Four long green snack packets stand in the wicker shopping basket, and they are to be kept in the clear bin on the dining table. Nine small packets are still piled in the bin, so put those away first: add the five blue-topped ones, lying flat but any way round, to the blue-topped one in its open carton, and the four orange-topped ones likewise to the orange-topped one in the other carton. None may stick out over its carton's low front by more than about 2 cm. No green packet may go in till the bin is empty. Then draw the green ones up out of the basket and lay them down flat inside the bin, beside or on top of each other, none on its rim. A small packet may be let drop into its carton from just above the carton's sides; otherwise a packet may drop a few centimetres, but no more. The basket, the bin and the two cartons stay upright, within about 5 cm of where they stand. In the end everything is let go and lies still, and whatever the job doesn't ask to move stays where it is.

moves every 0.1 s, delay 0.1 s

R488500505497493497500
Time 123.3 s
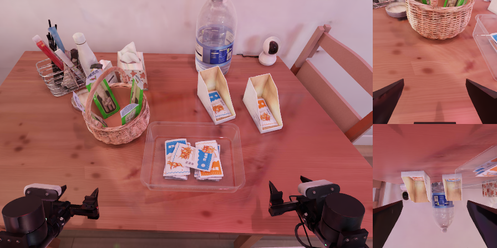C554 R569648313483548586402498481088 L436653309513556582401507511088

R475501510494486494500
R468497514495481493500
R467494516496481493500
R466495515496480493500
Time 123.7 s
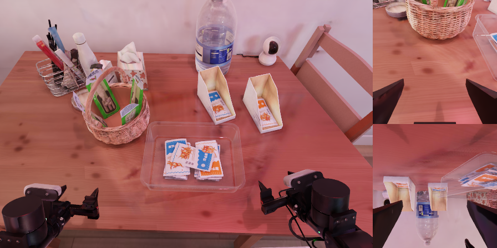C554 R561650316473558577406502465088 L436653309513556582401507511088

R466497515495480494500
R466499514494480494500
R466499513494480493500
R466500512494480493500
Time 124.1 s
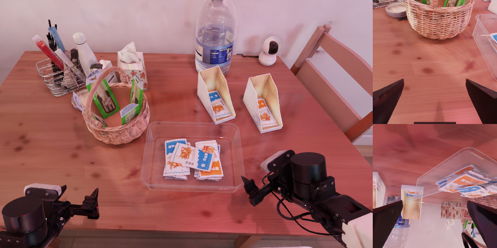C554 R549649321461567563418506443088 L436653309513556582401507511088

R467502511493480493500
R467504509492480493500
R468504508492480492500
R468504508492480492500
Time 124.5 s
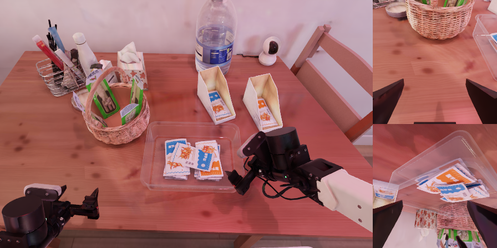C554 R537649327454576547434507425088 L436653309513556582401507511088

R470505507492480493500
R480504502494486496500
R484505501494488496500
R482504503494489496500
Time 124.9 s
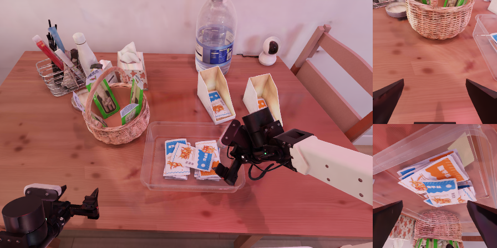C554 R528650330453582531451505413088 L436653309513556582401507511088

R482505502494489496500
R486505499495490497500
R489505499495492497500
R490505499495493498500
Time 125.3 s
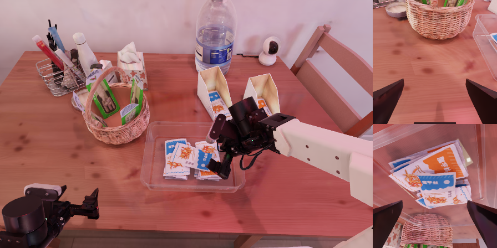C554 R522651333454586522462503408088 L436653309513556582401507511088

R491505498496494498500
R492505498496494498500
R491505498496494499500
R491505498496494499500
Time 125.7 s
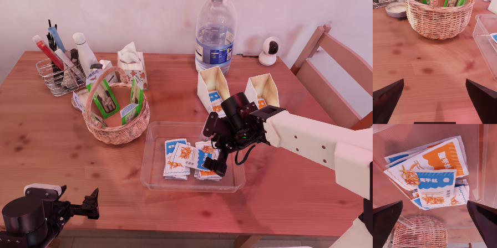C554 R520652334455588517468502405088 L436653309513556582401507511088

R493505497496495499500
R496504497497497500500
R498503496
R498502496
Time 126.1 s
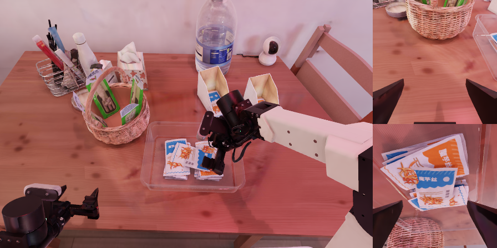C554 R518653334456589513471500404088 L436653309513556582401507511088

R498503496
R498503496
R498502497
R498503497
R498503496
R498502496
R498503497
R498503496
R498503496
R498502497
R498503496
R498503496
R498503497
R498503496
R498502496
R498503496
R498503496
R498502497
R498503497
R498503496
R498503496
R498503497
R493511499
R489518500
R490515500
R493514500
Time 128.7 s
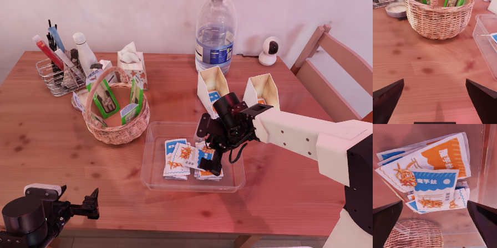C554 R516656335456589513473500404088 L436653309513556582401507511088

R495515500
R496516498
R497514498
R498513498
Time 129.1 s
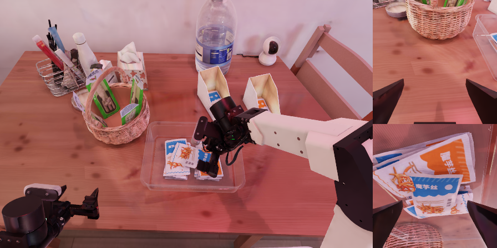C554 R515660335455589513473500404088 L436653309513556582401507511088

R499510498
R499510497
R499511497
R499511497
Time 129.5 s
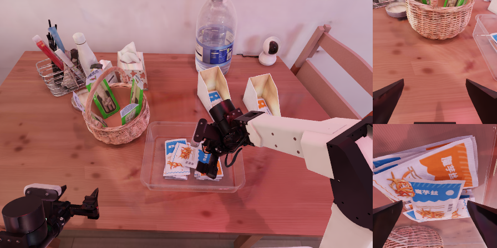C554 R515662335455588513473500404088 L436653309513556582401507511088

R499510497
R499507497
R499506497
R499505497
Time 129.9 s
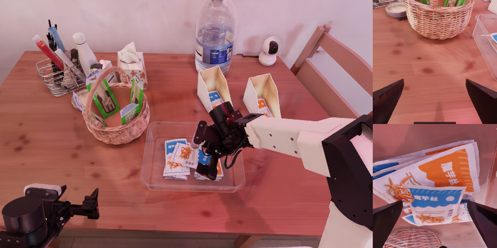C554 R515664335455588513473500404088 L436653309513556582401507511088

R499505497
R499505497
R499505497
R499503497
R499503497
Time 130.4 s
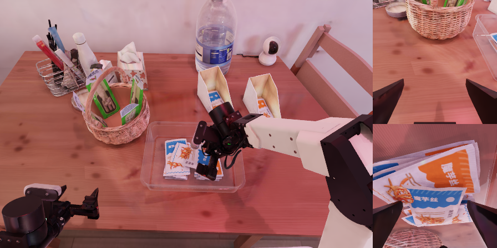C554 R514665335455588513473500404088 L436653309513556582401507511088

R499503497
R499503497
R500503497
R500503497
R500502497
R500502497
R500502497
R500502497
R500502497
R500502497
R499502498
R499502498
R499501498
hold
hold
R500501498
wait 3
R500499499
R500498498
R500499498499500500462
R500500499499500500462
R501500499499500500476
R501500499500500499483
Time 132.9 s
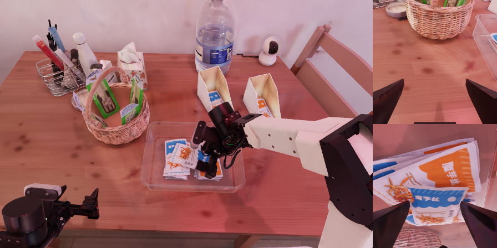C554 R514665335455588512473499404068 L436653309513556582401507511088

R501491499500500499483
R502482500500500499483
R503471503
R503462509
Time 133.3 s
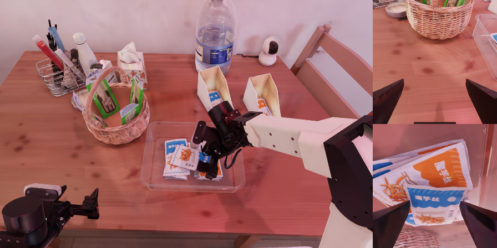C554 R514662333456589509473497404068 L436653309513556582401507511088

R505462510
R506465509
R505478506
R503488504
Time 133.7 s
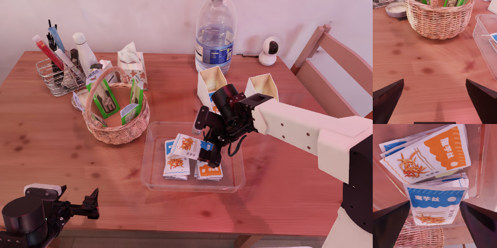C554 R515650335456589510472497404068 L436653309513556582401507511088

R501494504
R501494506
R500494506503500501490
R500494506503500501490
R500494506503500501490
R501494506503500501490
R500494506503500501490
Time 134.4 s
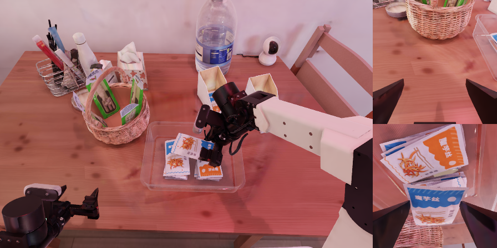C554 R516649335456589509472496404068 L436653309513556582401507511088

R500495505
R499495505
R499495505
R500495504
R500496504
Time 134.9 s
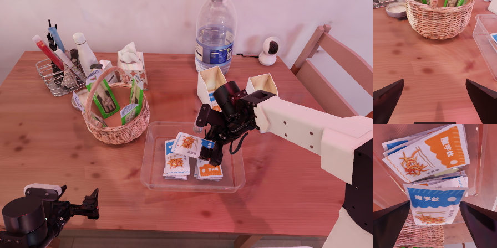C554 R516649336456589509472496404067 L436653309513556582401507511088

R500496504
R500496504
R500496504
R500496504
R500497503
R500498503
R500499502
hold
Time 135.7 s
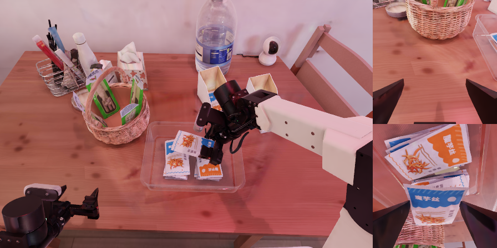C554 R516648336455589511473498404067 L436653309513556582401507511088

hold
R506498514501507500490
R512496526501513500490
R515495534501517500490
R516496535500519499490
R516496534500519499490
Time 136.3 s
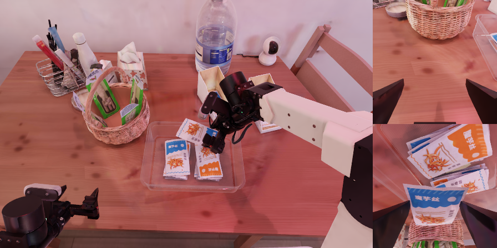C554 R520646346457588519459499409067 L436653309513556582401507511088

R516497533500519500490
R517497533499519500490
R516497533500519500490
R516497533500519499490
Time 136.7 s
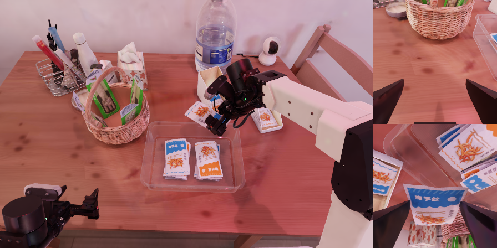C554 R525644359462588529439499421067 L436653309513556582401507511088

R516497533499519499490
R516497533499519500490
R516498531499518500490
R511500519499512499490
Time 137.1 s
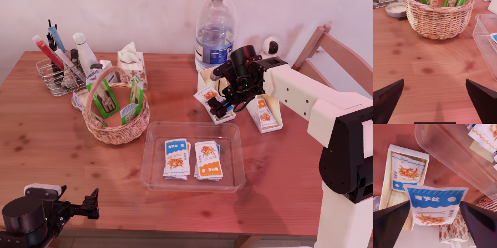C554 R530642373468587537423499436067 L436653309513556582401507511088

R509501517499511499490
R508500518499511499490
R510501519499512499490
R510501515499510499490
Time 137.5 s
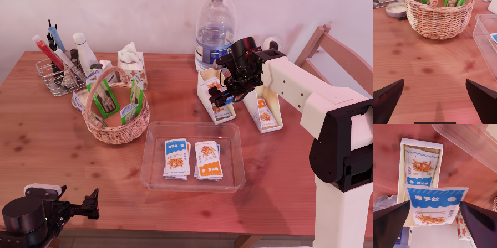C554 R532641381473587541415499447067 L436653309513556582401507511088

R507502509499507499490
R505502508499506499490
R504503508499506499490
R504503508500506499490
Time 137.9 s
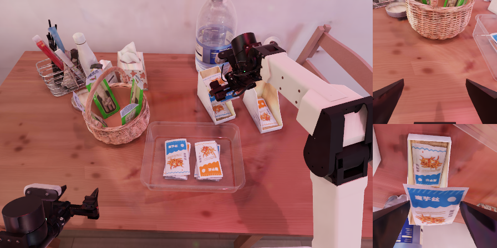C554 R534640385476587543412499453067 L436653309513556582401507511088

R504503508500505499490
R504502509500505499490
R504502508499506499490
R504503506499505499490
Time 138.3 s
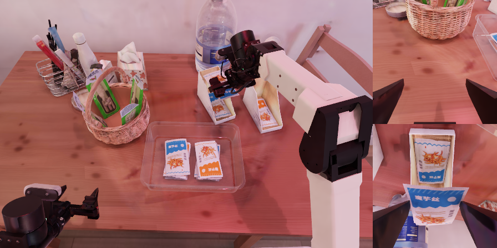C554 R534640388478587544409499458067 L436653309513556582401507511088

R504503503499503499490
R504503501
R503503500
R503503500
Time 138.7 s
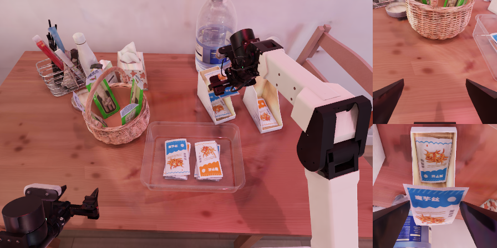C554 R535640389479587544409499459067 L436653309513556582401507511088

R503503500
R502503500
R503503500
R503503500
R502504500
R502503500
R503503500
R503503500
R502503500
R503503500
R502503500
R503503501
R503503500
R502503500
R502503500
R503503500
R502504500
R502504500
R503503501
R502503501
R502503500
R500506504
R498509508
R498519508
R500527505
R501525504
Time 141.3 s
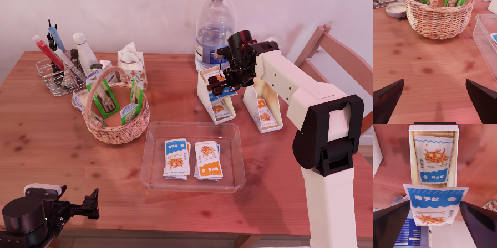C554 R534644391479587544409498460067 L436653309513556582401507511088

R501520503
R501510502501501499514
R501505502501501499513
R501503501500501499509
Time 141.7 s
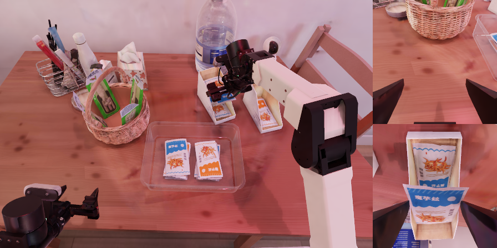C554 R534649391479587544409498460074 L436653309513556582401507511088

R501503500
R503498496
R505492491
R508479484
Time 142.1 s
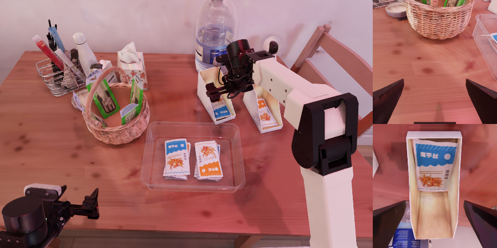C554 R534648391479587544409498460079 L436653309513556582401507511088

R510470480
R509481486
R505496494
R503507498
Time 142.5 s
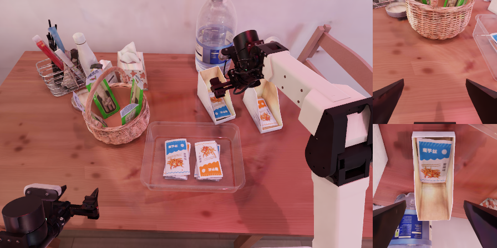C554 R536638386479587545408499460079 L436653309513556582401507511088

R502506498
R502505499
R502505499
R502505499
R502505499
R502504499
R502504500
R502504500
R502504499
R502504499
R502504500
R502504500
R502504500
R502504500
R502504500
R502504500
R502503500
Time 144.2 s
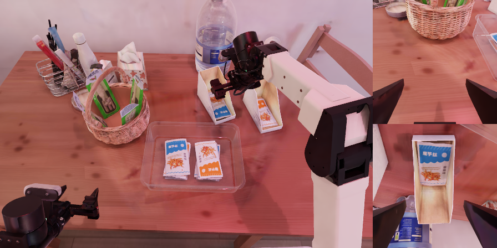C554 R536639385479587544408498460079 L436653309513556582401507511088

R502502500
R501501499
R501501499
hold
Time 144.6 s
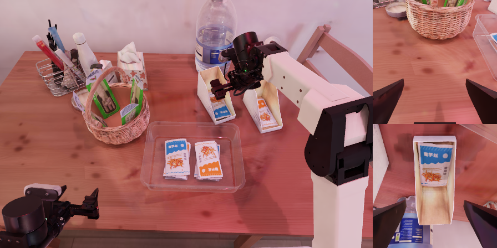C554 R537640385480587544408499460079 L436653309513556582401507511088

hold
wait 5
R490502490500502500500
R482505480500504500500
R474506475500505500500
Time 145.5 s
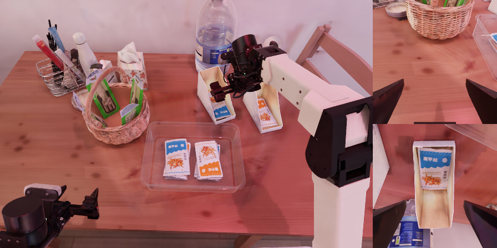C554 R535641383482588543408500462079 L436653309513556582401507511088

R474505476501506500500
R477506477501507500506
R477505477501507501506
R477506477500507501505
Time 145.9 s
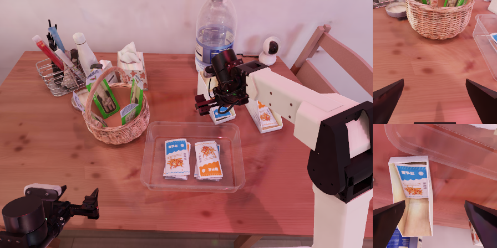C554 R525644372485589544406500467083 L436653309513556582401507511088

R477506476500507501500
R478507476500507500500
R478506476501507500500
R478506476501507500500
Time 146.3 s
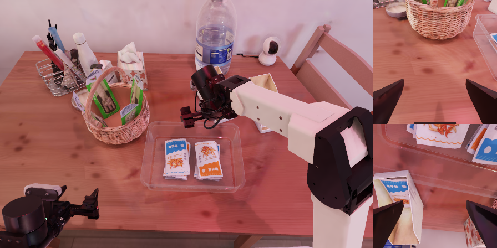C554 R516647362488589544404500473086 L436653309513556582401507511088

R478506476500507501500
R480507478500506501500
R482507479500506500500
R483506481501506500500
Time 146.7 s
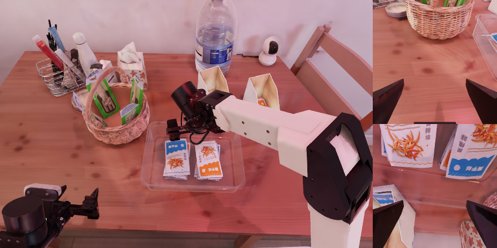C554 R508650353490589545402500479086 L436653309513556582401507511088

R486507483500506499500
R493506489500504499500
R495505491500504499500
R494504492500503499500
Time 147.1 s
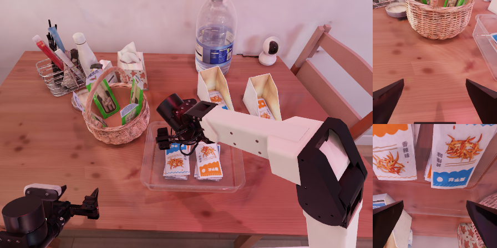C554 R503652347493589545401500484086 L436653309513556582401507511088

R493505492500503499500
R496503495
R497502496
R497503496
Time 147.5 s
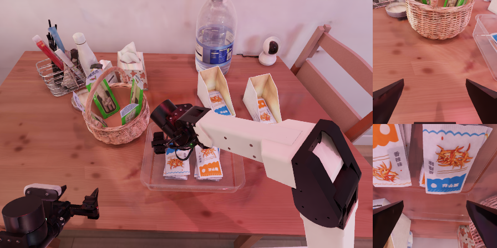C554 R500653345494589545401500486086 L436653309513556582401507511088

R497504495500502499500
R497505495
R498505496
R499503498
